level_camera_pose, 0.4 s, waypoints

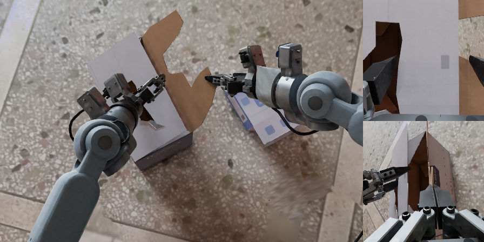R 61 1061 364, -68 65 34, 73 57 38, 2. L -72 1128 369, 28 73 63, 71 -60 37, 82. Camera 1329, 0 97 24, 100 0 0
R515765341432565534573557538002 L482782342528573563571440537082

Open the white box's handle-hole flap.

R515765341432565534573557538000 L481784342518579559579453539082
